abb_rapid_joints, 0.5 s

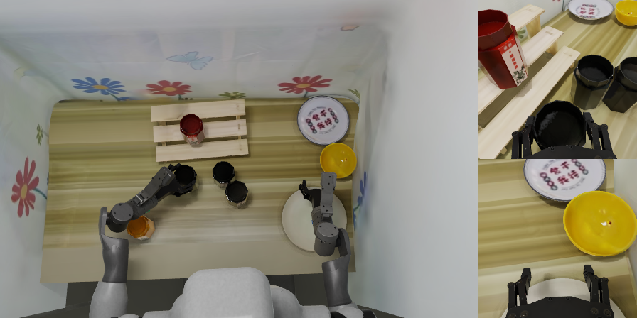R joints -26 12 -3 -115 22 40 -18, 392 -261 69, 74 -6 -67, -8 -100 0, 72. L joints 11 25 0 -105 -2 25 -49, 423 158 119, 57 -65 -51, -75 -66 1, 65. Camera 129 -7 1502, 24 0 -97, -3 -100 0
T_ROB_R: MoveAbsJ [-25.7,12.4,-3.1,-114.8,21.9,40.0,-17.5], vmax, fine, tool0;
T_ROB_R: g_MoveTo 71.9;
T_ROB_L: MoveAbsJ [10.7,24.5,0.0,-104.8,-2.3,25.4,-48.6], vmax, fine, tool0;
T_ROB_L: g_MoveTo 65.3;

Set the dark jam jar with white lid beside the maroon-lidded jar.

T_ROB_R: g_MoveTo 72.4;
T_ROB_L: MoveAbsJ [9.3,24.1,1.8,-104.8,-1.7,25.7,-48.6], vmax, fine, tool0;
T_ROB_L: g_MoveTo 43.5;
